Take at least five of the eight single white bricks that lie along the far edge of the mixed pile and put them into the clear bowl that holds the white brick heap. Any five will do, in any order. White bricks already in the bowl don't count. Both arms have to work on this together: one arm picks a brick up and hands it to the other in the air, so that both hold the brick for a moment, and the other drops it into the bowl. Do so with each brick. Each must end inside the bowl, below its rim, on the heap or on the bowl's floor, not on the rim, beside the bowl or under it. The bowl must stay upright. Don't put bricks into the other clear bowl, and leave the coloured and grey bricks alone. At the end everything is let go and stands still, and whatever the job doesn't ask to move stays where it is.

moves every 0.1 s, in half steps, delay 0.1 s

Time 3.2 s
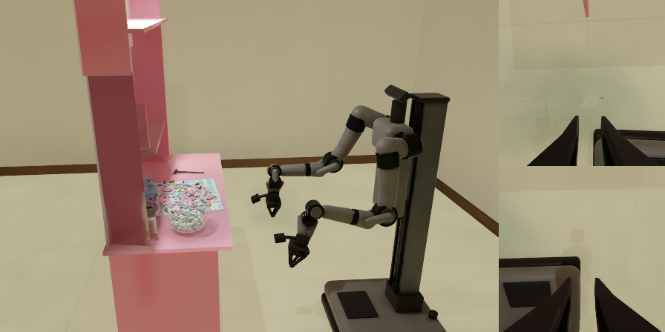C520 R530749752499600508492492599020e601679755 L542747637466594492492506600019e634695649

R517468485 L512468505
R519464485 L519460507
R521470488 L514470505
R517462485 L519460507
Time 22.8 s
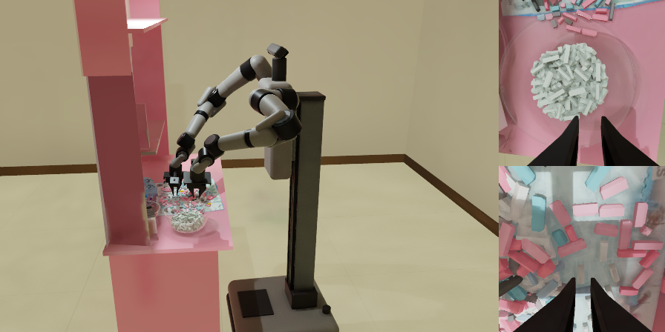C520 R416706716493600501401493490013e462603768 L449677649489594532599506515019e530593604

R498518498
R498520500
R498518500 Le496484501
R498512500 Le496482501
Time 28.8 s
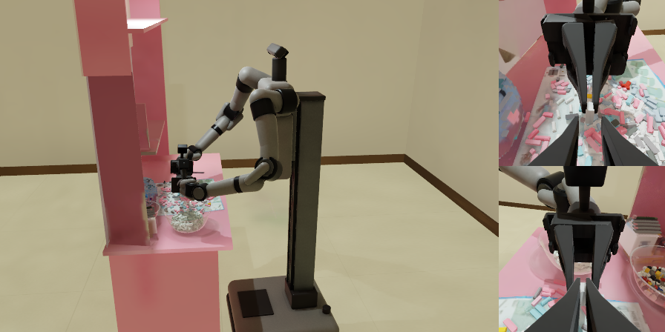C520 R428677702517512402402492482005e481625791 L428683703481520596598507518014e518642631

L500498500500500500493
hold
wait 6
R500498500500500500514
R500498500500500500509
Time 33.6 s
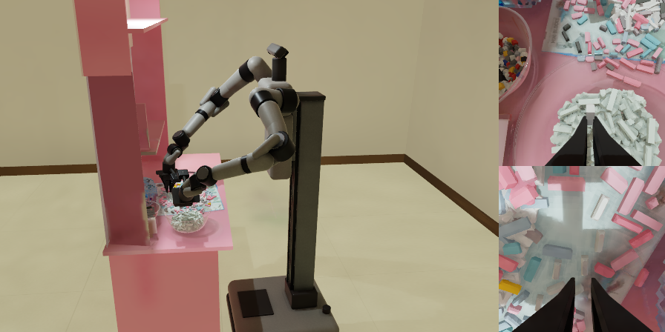C520 R407706726494600498413493450014e465605777 L434690655473573563594507532005e526613609

L502502498
R496496501 L502500500
R496496501
R495498503
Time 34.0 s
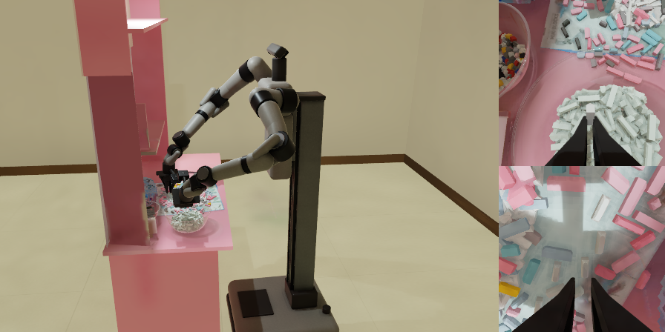C520 R407707726494600498413493450014e465606777 L434690655473574562594507532005e526613609

R497498504
hold
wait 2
R500500502500502500500 L500508500
R499504504 L502514502
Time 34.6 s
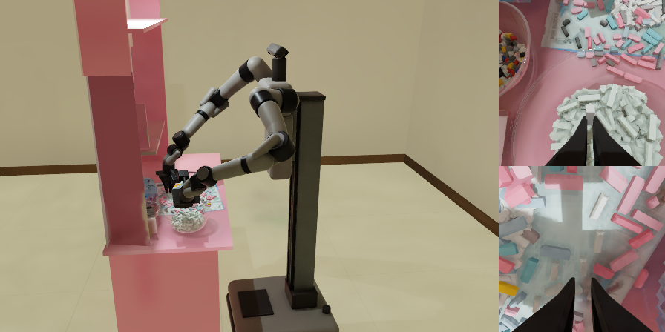C520 R407707726493600498414493450014e465606777 L434691655473574562594507532005e526613609

R499508504 L501516504
R499512506500504500500 L502516502
R500510500 L504514503
R501510494 L503512505
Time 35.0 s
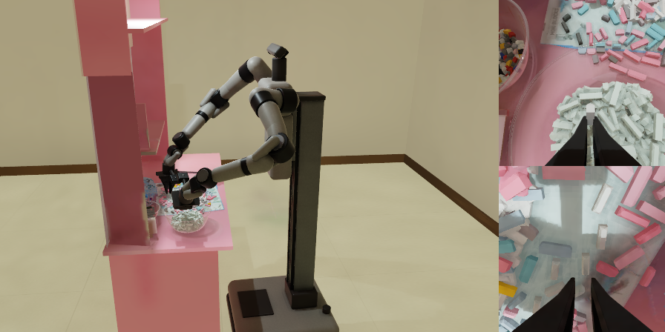C520 R406709727493600498413493452014e465607777 L433693654473575561594508532005e526615610

R499512496 L501510504
R498510498 L502510502
R503508496 L502506502
R501504494 L502504502
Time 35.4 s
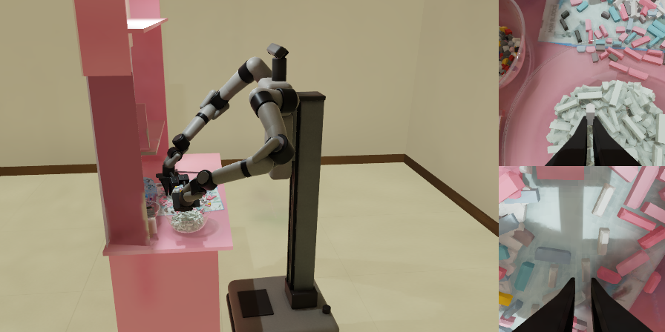C520 R406711727493600498412493452014e465608776 L433695655473575561594508532005e525616610

R501502496
hold
hold
hold
hold
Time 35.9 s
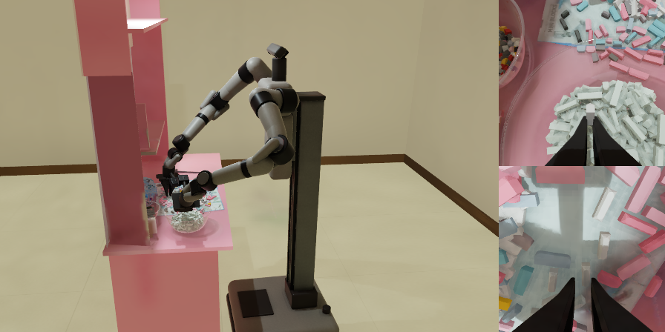C520 R406711727493600498412493452014e465609776 L433695655473574561594508532005e525617610

hold
hold
hold
R498498500500500500487 L500498500500500500517
R498498500500500500487 L500498500500500500517
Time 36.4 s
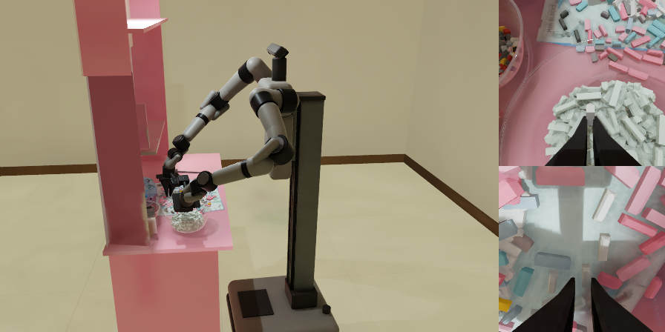C520 R406711727493600498413493452005e465608776 L434696655473574561594508532007e526617610

R500482500 L500488500500500500514
R502466500 L500478500
R507450495 L499470504502502500500
R506442499 L496466510
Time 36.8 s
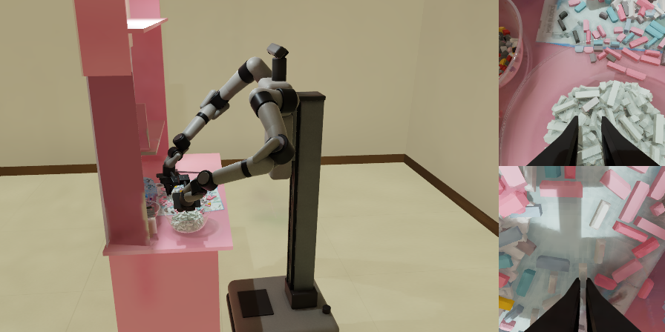C520 R407707725493600496413492451005e466606778 L434694655474574562595507532020e526616610

R520444487490506496496 L496462528510504504500
R534448475479508493496 L491456543516506504500
R534460477471512491496 L491458555519510505500
R525470482467514493496 L490462563521512505500
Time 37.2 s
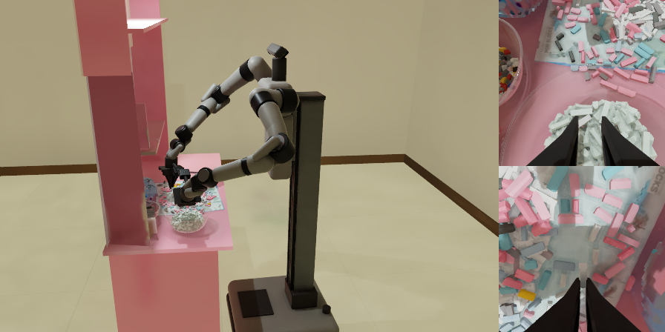C520 R412697718496599483411489456005e467602783 L435689662475568569595505529020e526616610

R526480486465514491496 L488464567525510508500
R537488484466512487496 L490470565525510508500
R533486481466512485496 L492476562523510506500
R528482478466512485496 L492480562526510504500
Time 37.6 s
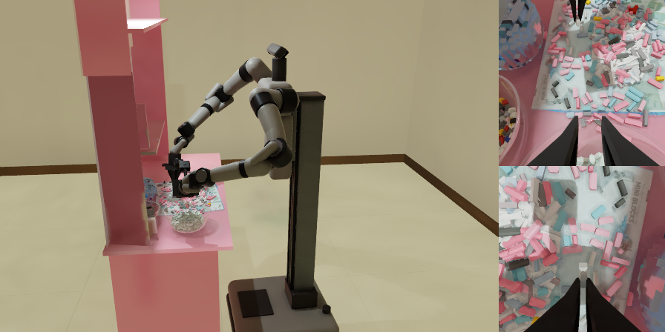C520 R417693713500591460407486467005e471603790 L432683675477555580597507523020e524622613

R530482478466512485496 L493482568525508506500
R532486479470510485496 L493486568523508506500
R524492490481506491496 L495488546516506504500
R516490490485504492496 L496494538510504502500
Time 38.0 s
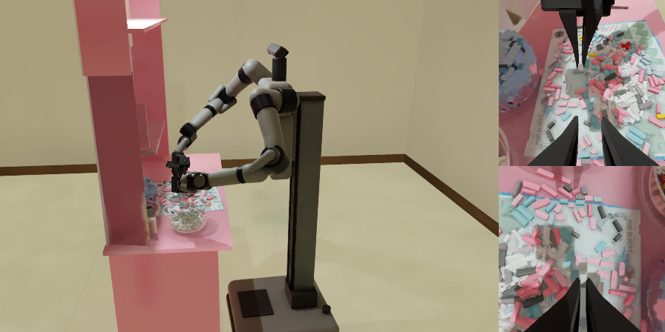C520 R422690709504582443404488475005e474605793 L430680686479542588598508520020e522628618

R514484488483506491496 L496496536506504501500
R516486488483506491496 L498496538506504501500
R515494494489502494496 L498494526
R511494496493502495496 L497498518
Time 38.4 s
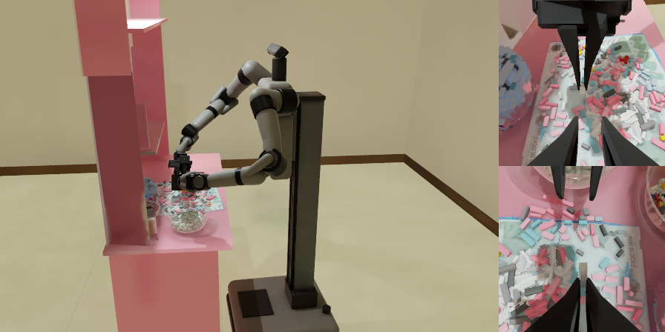C520 R425688706506575434403490479005e476607795 L430680692480537591598508518020e521632621

R507488495493504495496 L498500516
R507488495492504497496 L495498517
R509490495492502497496 L494498513
R509492497495502495496 L494498511
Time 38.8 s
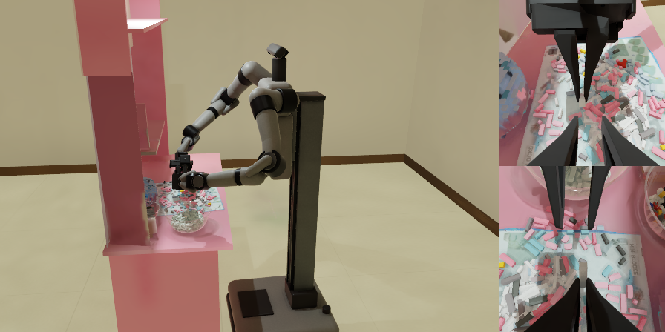C520 R426687704507572431402491481005e477608796 L430680696482537591598508517020e520633622

R509490497495502495496 L494500511
R509488495492502497496 L494502511
R507492497 L495500507
R504496503 L496498501
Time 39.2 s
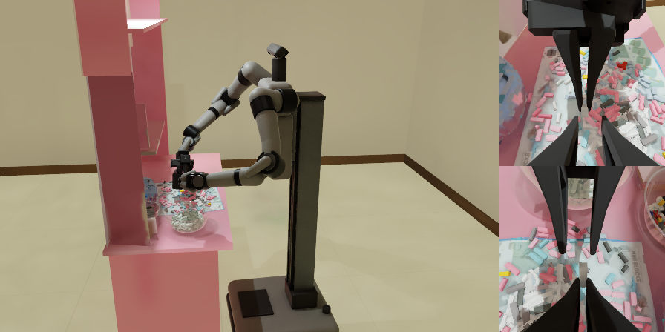C520 R428685703508569428402492482005e477608796 L430681698482537591598508517020e519634623

R501496504 L494498497
R500496502 L494498497
R500496502 L496496497
R500496500 L496496499
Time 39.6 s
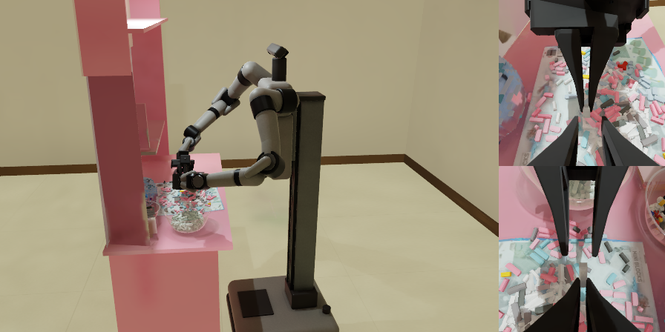C520 R428686703508568427402492482005e478608796 L430681698481537591598507517020e519635624

L498496500
L498496500
L498496500
L498496500
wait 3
L499500506
L496504510
L496504510
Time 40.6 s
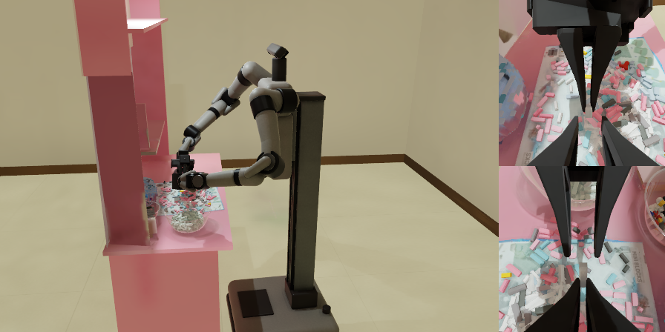C520 R428685703508568427402492483005e478608796 L429681699481537591598508517020e519635624

L497506508
L499506508
L499504508
L499502506
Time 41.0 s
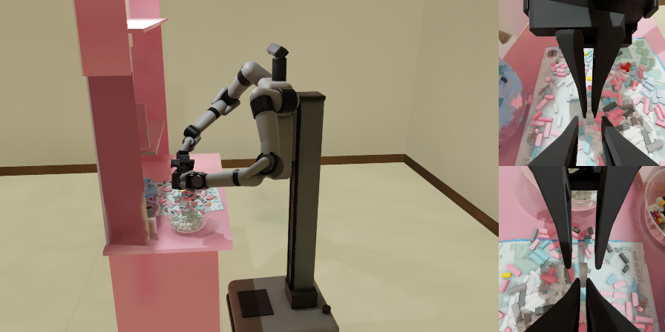C520 R428685703508568427402492483005e478608796 L429682701481537591598508517020e518636625

L500502502500498498480
L500502500500500498480
L500500500500500498492
hold
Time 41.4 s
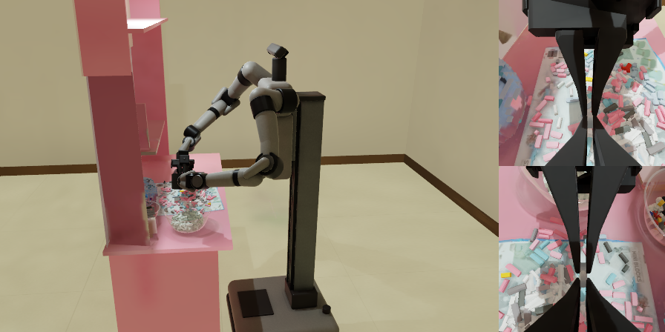C520 R428685703507568427402492483005e478608796 L428682701481537591598508518005e518636625

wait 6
R502498500500500500514
R500498500500498500509
R500498500500498500507
L502494502
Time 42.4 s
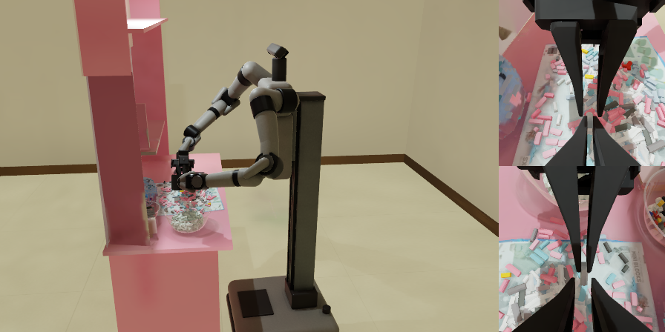C520 R428685703508568427402492483014e478608797 L428683701481538590598506518005e518636625

L502494502
L502494502
R496498514504500501500 L503492492
R492496527506500503500 L505492483
R482502540515500508500 L511490467
R473508544524498516500 L513488455
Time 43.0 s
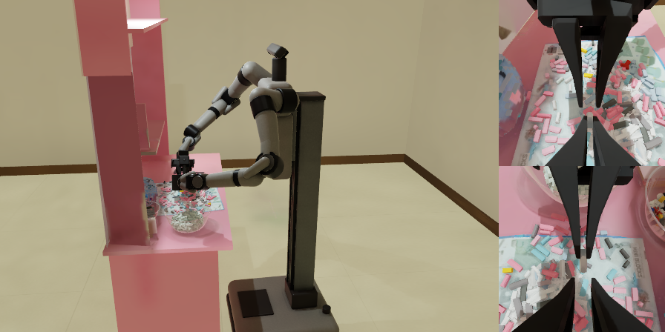C520 R426686707506571430402491482014e478606797 L429682698481538591598506518005e519634623

R468512538531496519500 L515492444496498499496
R467516531533496519500 L521498443492496499496
R464518525533496519500 L523502441488494496496
R465516515531496521500 L522502439488492496496
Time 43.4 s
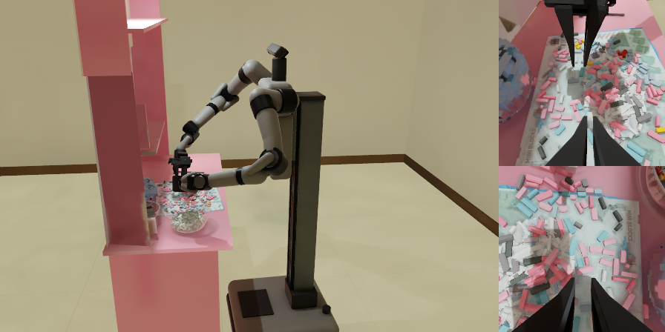C520 R421689714499585447404484476014e476603796 L432681687480542589598507519005e522629618

R465520515533496519500 L520504436486492496496
R465524515534494517500 L520510436484490496496
R464524511534494517500 L520510438484490496496
R468524509534494515500 L522510439484490496496
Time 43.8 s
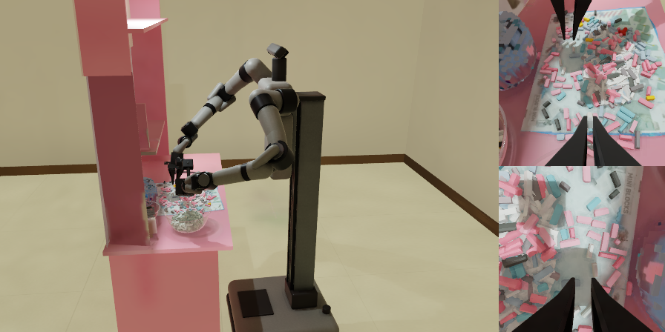C520 R415694718490593466407479469014e472603791 L435682677477550584597507523005e526622613

R473528506532494513500 L522514439484490496496
R473524504527494510500 L519514444486490496496
R482514499515496506500 L514510464492494499496
R488514500511498506500 L511508471494496499496
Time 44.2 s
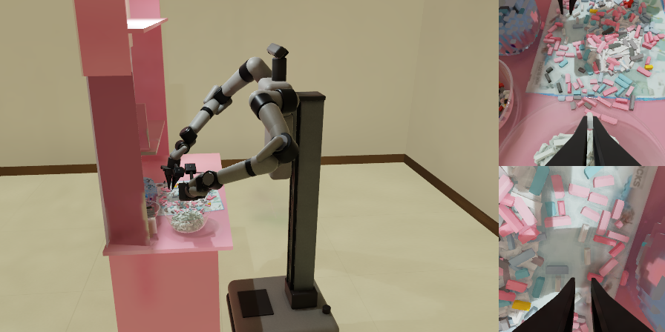C520 R410700719483597485411479461014e468604783 L439685665474559576596507528005e529614608

R490518502511498506500 L510508473494496499496
R491520503512498504500 L508508473494494499496
R494512499508498501500 L505504483
R496510499 L504504488
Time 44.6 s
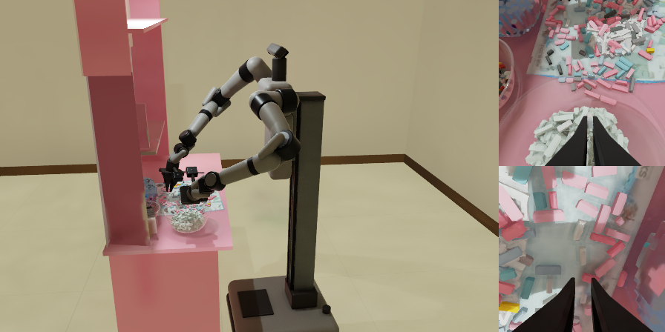C520 R408703720481598491412479458014e467606780 L441687661473562574595507530005e530612607

R498510500 L504504488500498500496
R498512500 L504506486
R496512497 L505510483496496499496
R498512498 L504510486
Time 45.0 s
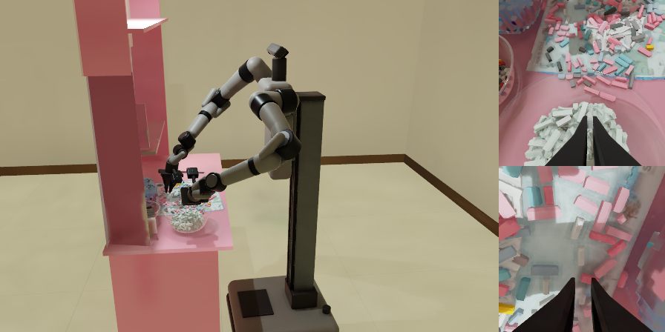C520 R407705720481598493412479458014e466607779 L442688659472562573595507530005e531611607

R498510498 L504510490
R497504495 L503508494
R497500495 L501506496
R497498495
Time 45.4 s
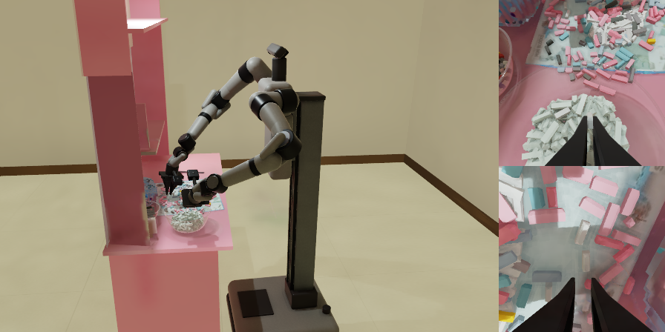C520 R408707720481598493412480458014e466608778 L442689658472563573595507531005e531611607

R496498497
hold
hold
hold
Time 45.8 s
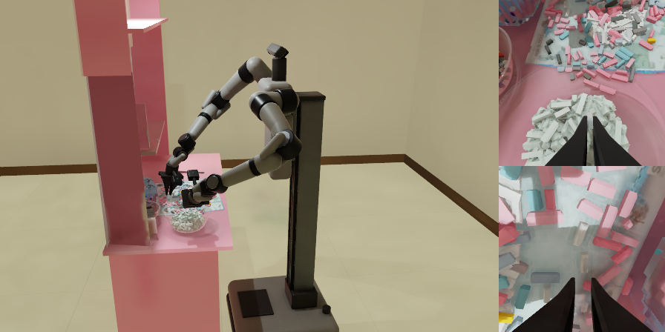C520 R407707720481598493412480458014e466608778 L442689658472563573595507531005e531612607

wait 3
R498506500 L500506498
R496514497498498500500 L500512498
R498518498 L500518500
R500516498 L501518504
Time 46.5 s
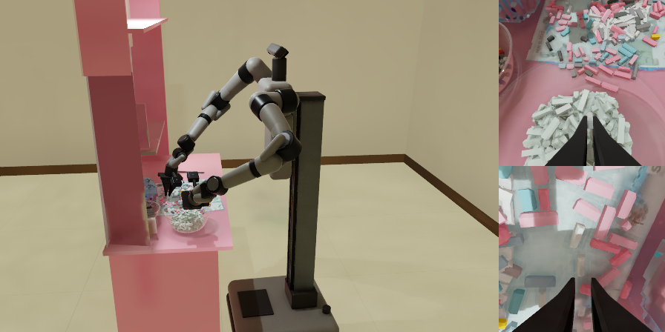C520 R406709720481598492412479457014e466609777 L442691657471563572594507532005e531613608

R500512498 L501514504
R499508496 L502510502
R498504498 L502506502
L504504503
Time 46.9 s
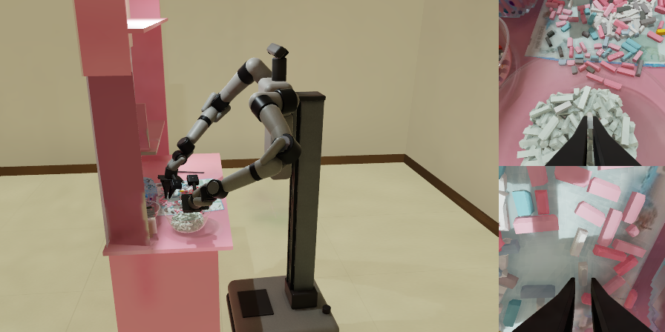C520 R406711720481598492412479457014e466611776 L441694657470563572594508533005e531616609

R500498500500500500487 L506502503500502498517
R500498500500500500487 L506500501500502498517
R500498500500500500495 L504500503500502498514
R500498500500500500495 L504500501
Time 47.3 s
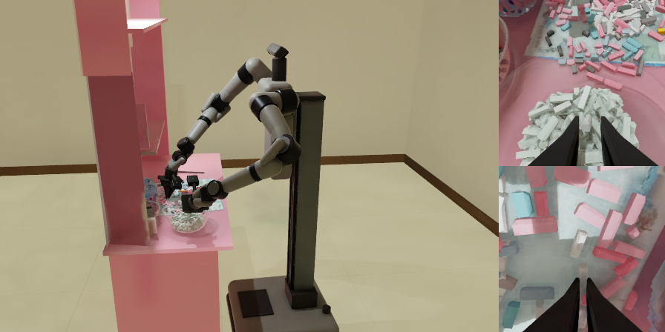C520 R406711720481598492412479457006e466611776 L441694657470562572594508533020e531616609

R500498500500500500495 L504498501
hold
hold
R500482500 L500488502
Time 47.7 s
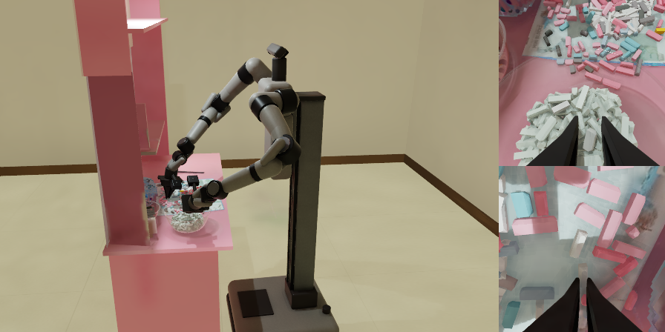C520 R406711720481598492412479457006e466611776 L442695657471563572594507532020e531616609

R500466500 L500478502
R507452497 L499470504
R508444501 L496470510502500500500
R523448495491504495495 L490468523506502503500
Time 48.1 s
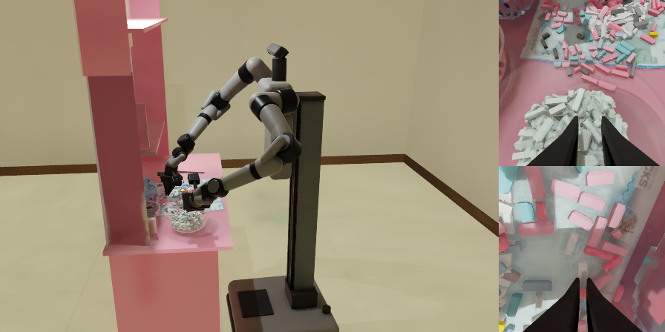C520 R407704717480598490413478457006e467607779 L443692658472562573595506531020e531614608

R534452489477506490495 L482464536508504503500
R534464491472508487495 L478462553512508504500
R525470494470510487495 L476462565516510504500
R534482491468508483495 L477468571519510505500
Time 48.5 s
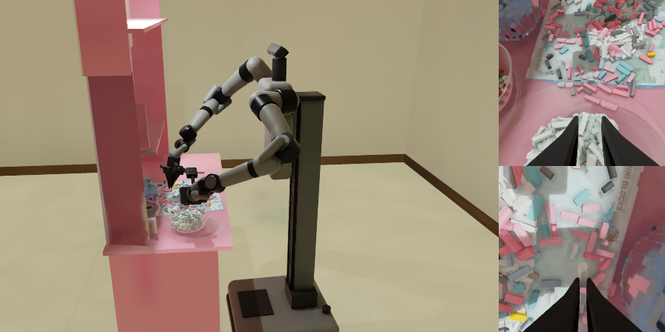C520 R412696713485596476410477463006e469604785 L439687664473558577595507529020e530616609

R536486489466508483496 L477474571519510505500
R532486489468508483496 L477478571517510505500
R532486489469506481496 L477482569517512505500
R532482487469506479496 L477482569517510507500
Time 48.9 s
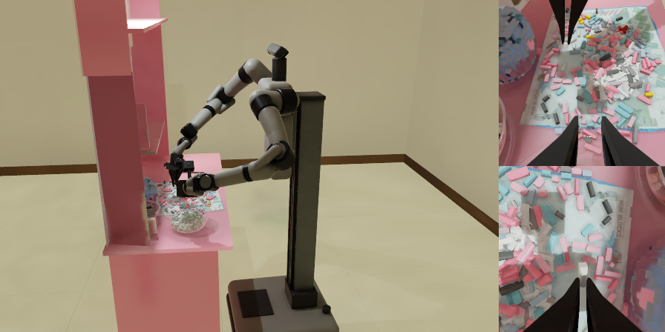C520 R418692709494589454406480473006e473605791 L435682678477547585597506523020e527624614

R530484489471506481496 L478486565513508506500
R523490494482504487496 L487488546510506504500
R521492495485502490496 L488492537506504503500
R520486491483502489496 L487494532
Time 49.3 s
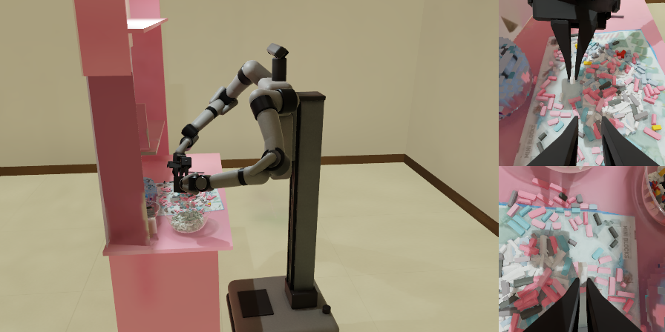C520 R422690707501580439403485479006e476607794 L432681688480539590598507519020e523631619

R517488493485502490496 L489496535504502501500
R514494498491502491496 L490494525
R512492498493500493496 L493498517
R512490498493500493496 L496500516
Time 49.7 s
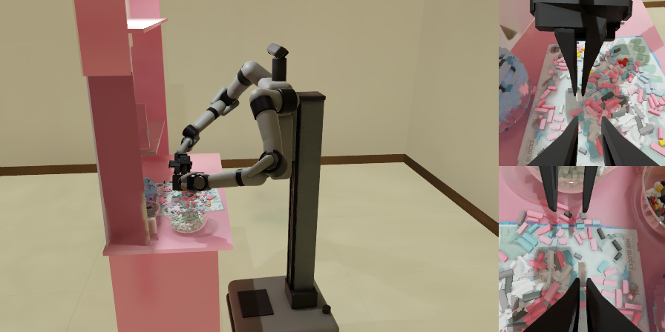C520 R424688705504574433402488481006e477608795 L430680694480537591598507518020e521633622

R513490496493500493496 L493500517
R515492496493500493496 L494500515
R512492498495500495496 L494498513
R510490500495500495496 L494500511
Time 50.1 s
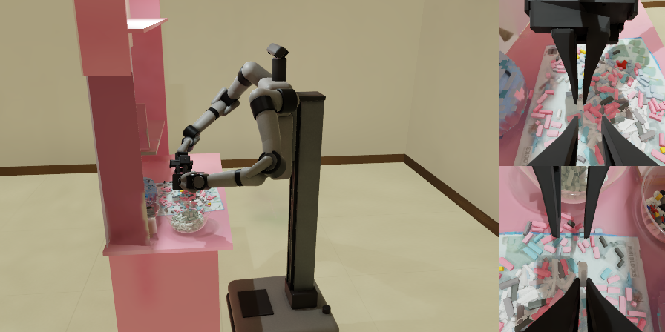C520 R426686703506570429402491482005e477609796 L430681697481537591598507517020e520634623

R510490498495500495496 L492502511
R508492499 L495500509
R508496501 L495498505
R506498503 L496496501
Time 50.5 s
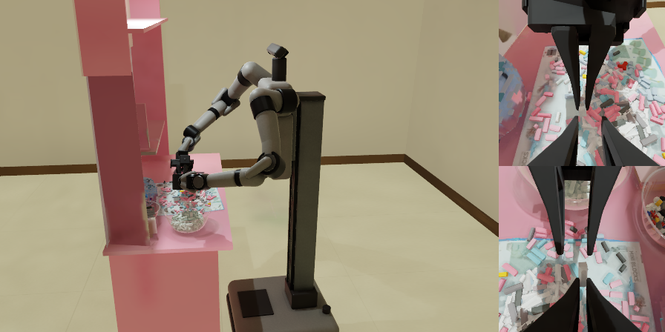C520 R427685703507568427402491483005e478609796 L430681698481537591598506517020e520635624

R506498503 L496496501
R506496503 L496496501
R506498503 L496496501
R504498503 L498496502
hold
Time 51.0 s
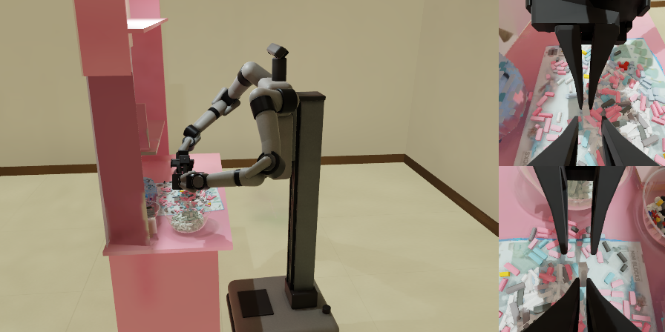C520 R427685703507568427402492483005e478609797 L429681698481537591598507518020e519635624

hold
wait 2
L497500504
L495504509
L494502511
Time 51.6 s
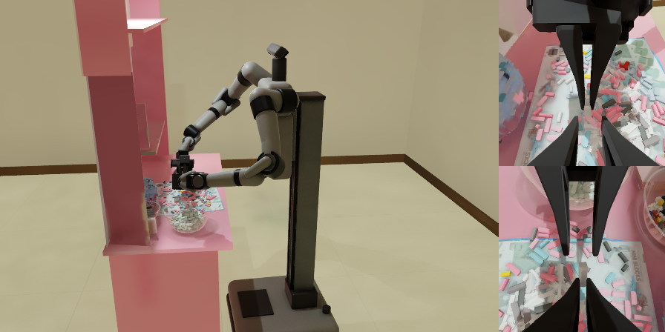C520 R428685703507568427402492483005e478608797 L429681699481537591598507518020e519635624

L495504509
L495504507
L497504508
L499502506
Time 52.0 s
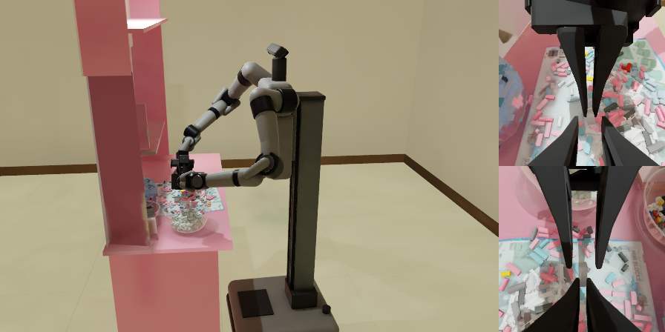C520 R428685703507568427402492483005e478608797 L428682701481537591598507518020e518636625

L500500502500500500480
L500500498500500500480
L500500498500500500492
hold
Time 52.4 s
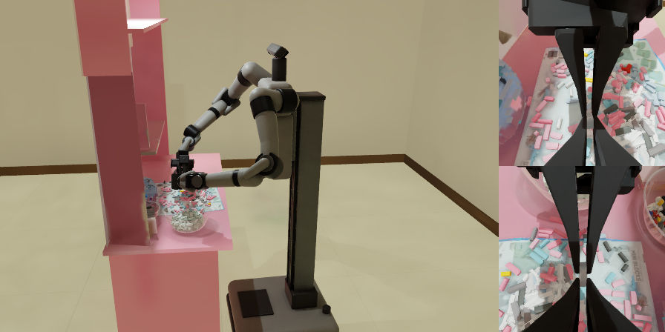C520 R428685703507568427402492483005e478608797 L428682702481537591598507518005e518636626

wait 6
R500498498500500500514
R500498498500500500508
R500498498500500500506
L500496502
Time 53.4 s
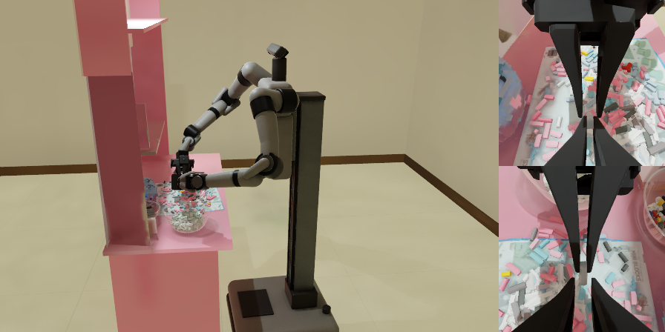C520 R428685703507568427402492483014e478608797 L428683701481537591598507518005e518636626

L500496502
L500496502
R494498513504500501500 L502494490
R490496527506502501500 L503490480
R485504534518504501500 L508490461
R476508537528504502500 L510486449
R472512526534504505500 L511490439496498499496
